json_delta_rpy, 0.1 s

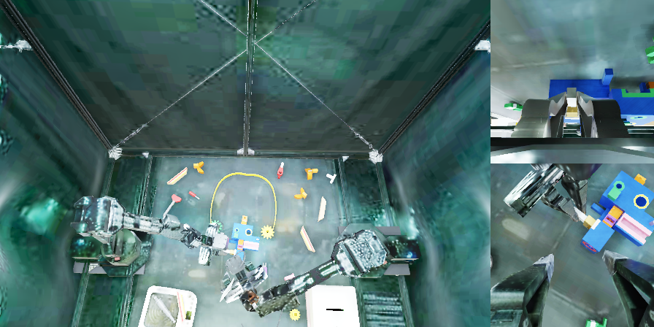R -98 31 146, 55 33 -77, 53 -85 0, 48. L -10 73 46, -17 -70 -70, 98 -21 -2, 10. Camera -226 20 1231, 44 -2 -90, 1 -100 2

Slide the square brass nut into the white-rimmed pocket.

{"right": {"grip": 0.93}, "left": {"position": {"x": -0.4, "y": -1.5, "z": -0.4}, "grip": 0.00}}
